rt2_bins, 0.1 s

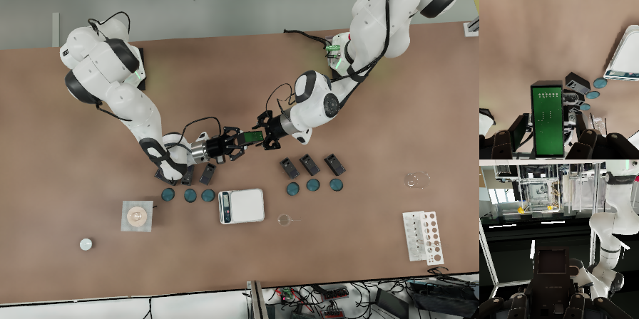R 369 18 269, -15 95 29, -99 -15 1, 41. L 369 45 297, 9 -59 -80, 99 15 0, 62. Camera 584 -39 1525, -11 1 -99, 7 100 0

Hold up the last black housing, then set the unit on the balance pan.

0 128 128 128 128 128 128 252 127 131 132 127 128 128 191
